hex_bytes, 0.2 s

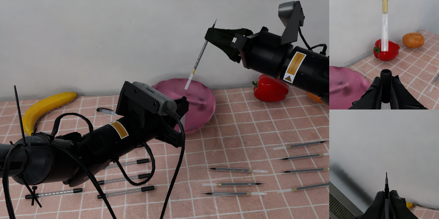R 72 262 436, -77 -4 64, 47 63 62, 4. L 6 376 379, 74 19 65, 67 -8 -74, 8. Camera 557, -5 71 70, 100 7 0

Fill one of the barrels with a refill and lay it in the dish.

7FB803802800800800FFF800800800800800800FFF
